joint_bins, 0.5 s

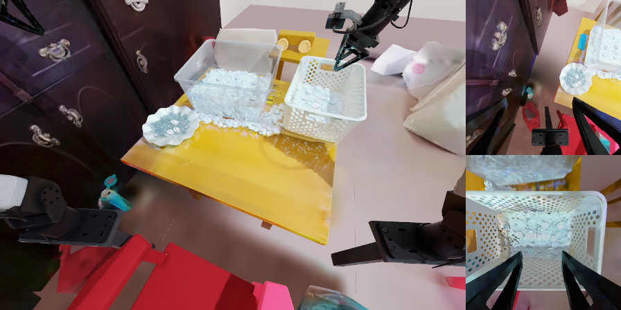R joints 9 128 130 -83 -18 -60, 450 -276 169, 10 33 -94, 94 -34 -1, 59. L joints 12 77 99 -83 5 11, 280 445 318, 50 2 -87, 0 -100 -2, 98. Camera -83 0 424, 59 6 -81, 5 -100 -3

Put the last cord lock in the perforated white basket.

done
